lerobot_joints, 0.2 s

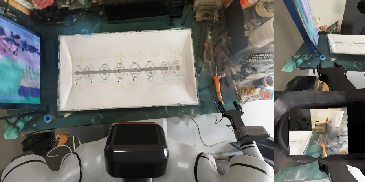R joints -49 110 -68 -82 -67 -58 79, 176 -445 82, 84 2 -54, 3 -100 0, 66. L joints 67 -116 57 75 65 75 -77, 18 448 91, 78 13 -62, 17 -99 0, 66. Camera 149 0 850, 12 1 -99, 0 -100 -1
{"right_j1.pos": -48.5, "right_j2.pos": 110.1, "right_j3.pos": -67.6, "right_j4.pos": -81.5, "right_j5.pos": -67.2, "right_j6.pos": -58.1, "right_j7.pos": 78.8, "right_grip.pos": 100, "left_j1.pos": 66.7, "left_j2.pos": -115.8, "left_j3.pos": 56.8, "left_j4.pos": 74.6, "left_j5.pos": 65.1, "left_j6.pos": 74.9, "left_j7.pos": -77.3, "left_grip.pos": 100}

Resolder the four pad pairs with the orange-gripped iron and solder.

{"right_j1.pos": -48.3, "right_j2.pos": 110.3, "right_j3.pos": -67.4, "right_j4.pos": -79.9, "right_j5.pos": -66.5, "right_j6.pos": -58.9, "right_j7.pos": 77.4, "right_grip.pos": 100, "left_j1.pos": 65.9, "left_j2.pos": -115.4, "left_j3.pos": 56.4, "left_j4.pos": 72.1, "left_j5.pos": 64.7, "left_j6.pos": 75.5, "left_j7.pos": -75.6, "left_grip.pos": 100}
